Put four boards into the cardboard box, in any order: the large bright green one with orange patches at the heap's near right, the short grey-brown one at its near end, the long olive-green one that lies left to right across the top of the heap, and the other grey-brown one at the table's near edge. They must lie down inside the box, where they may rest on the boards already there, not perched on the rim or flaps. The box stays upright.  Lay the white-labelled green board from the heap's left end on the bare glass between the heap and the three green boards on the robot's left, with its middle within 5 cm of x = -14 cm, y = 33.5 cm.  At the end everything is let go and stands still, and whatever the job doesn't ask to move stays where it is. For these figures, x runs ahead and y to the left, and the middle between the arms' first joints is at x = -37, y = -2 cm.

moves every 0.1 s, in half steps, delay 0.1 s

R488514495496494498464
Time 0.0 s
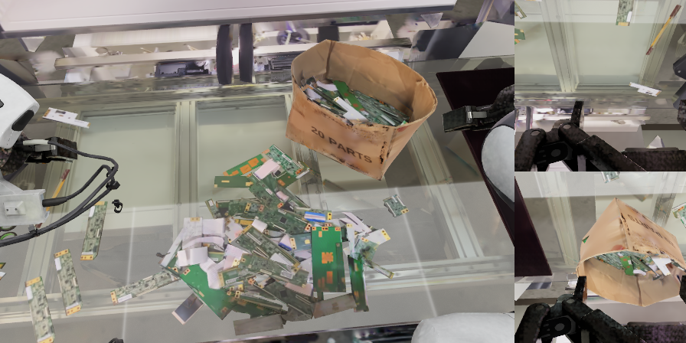C557 R594642364495587548400498493088e590599213 L415644349495588547400500490088e438599201

R475526488492490495464
R452552479487482491466
R440566472485474489476
R427582467481468486486
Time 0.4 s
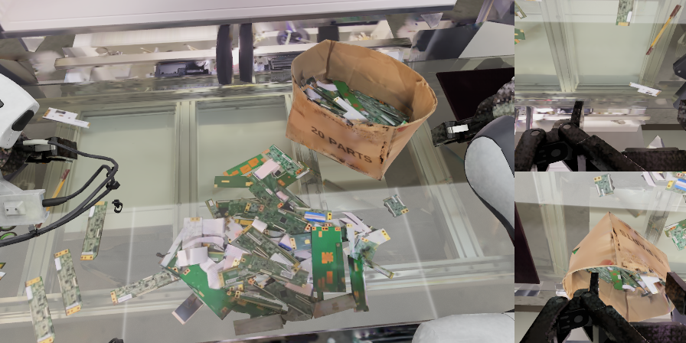C557 R587649361494591541402502482061e592598214 L415644349495588547400500490088e438599201

R423586465479466486500
R417588464477466484500
R419588464477466484500
R419588464477466484500
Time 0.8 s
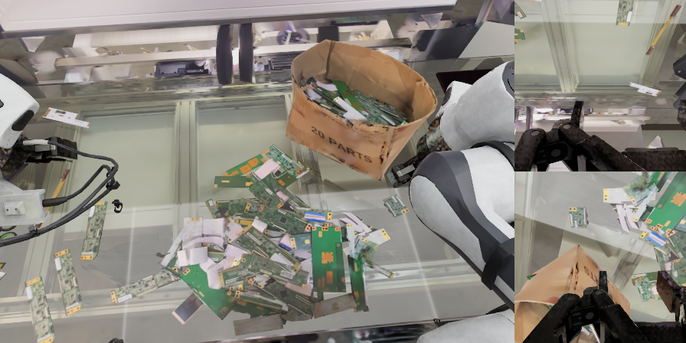C557 R571668352497597525410508456051e598594220 L415644349495588547400500490088e438599201

R419588466477466484500
R417588468477468486500
R417588468479468486500
R417588466479466486500
